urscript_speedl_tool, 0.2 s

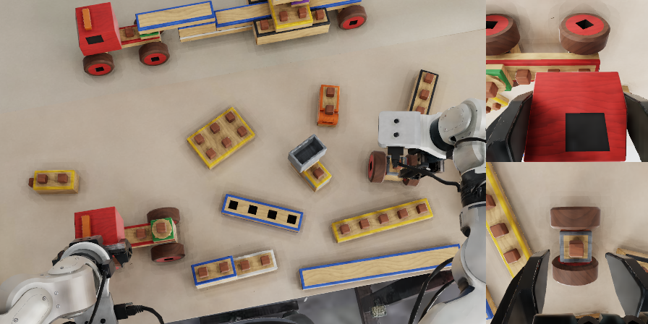R 248 856 289, -26 97 1, 8 1 100, 46. L -201 823 144, -5 92 38, -99 0 -13, 64. Camera 929, 0 95 32, 100 0 0

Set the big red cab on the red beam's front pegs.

speedl(in_tool([0.000, 0.000, 0.000, 0.00, 0.00, 0.00]), a=5) # right
rq_move(106) # right
speedl(in_tool([0.017, -0.006, 0.013, 0.03, 0.00, 0.04]), a=5) # left
rq_move(183) # left
